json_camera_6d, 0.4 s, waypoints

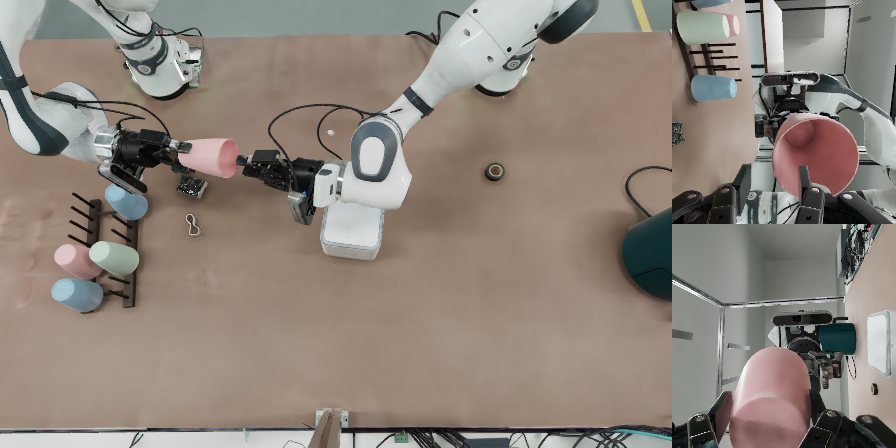R -295 -143 849, 96 15 -25, 18 37 91, 64. L -197 -127 865, -97 -19 17, -9 -36 -93, 40. Camera 1054, -2 -35 -94
{"right": {"position": [-0.295, -0.143, 0.849], "rotation": [-0.226, 0.917, -0.328, 0.181, 0.370, 0.911], "gripper": 0.064}, "left": {"position": [-0.197, -0.127, 0.865], "rotation": [-0.234, 0.912, -0.335, -0.089, -0.364, -0.927], "gripper": 0.040}}

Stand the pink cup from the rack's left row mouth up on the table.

{"right": {"position": [-0.295, -0.143, 0.849], "rotation": [-0.226, 0.917, -0.329, 0.181, 0.372, 0.911], "gripper": 0.025}, "left": {"position": [-0.218, -0.124, 0.866], "rotation": [-0.226, 0.917, -0.329, -0.064, -0.350, -0.934], "gripper": 0.040}}
